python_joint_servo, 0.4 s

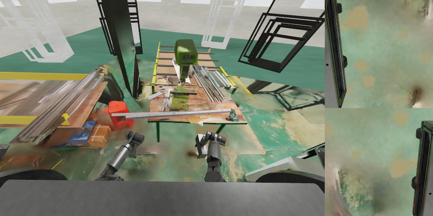R joints 117 -116 -27 -77 -46 68 65, 445 -317 114, 0 0 -100, -100 0 0, 96. L joints 64 117 -108 -56 39 81 -110, 441 229 113, 0 0 -100, 100 -1 0, 96. Torso joints 306. Base. Camera 61 1 1094, 68 0 -73, 1 -100 1
right.servo_j([2.050, -2.033, -0.471, -1.340, -0.797, 1.182, 1.126])
right.gripper.move(0.096)
left.servo_j([1.109, 2.046, -1.883, -0.979, 0.689, 1.413, -1.917])
left.gripper.move(0.096)
torso.move(0.306)
base.move(0.000, 0.000, 0.000)

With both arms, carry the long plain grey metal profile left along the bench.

base.move(0.018, 0.008, 0.001)
